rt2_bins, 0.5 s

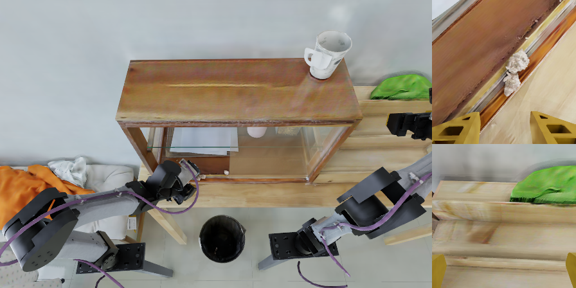R 271 -585 309, 84 0 -54, 0 -100 1, 93. L 225 52 40, 43 -50 -75, -78 -62 -4, 36. Camera -107 -43 889, 49 -1 -87, -6 -100 -3

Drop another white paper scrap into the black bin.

0 128 128 128 128 128 128 0 127 127 128 128 127 128 156
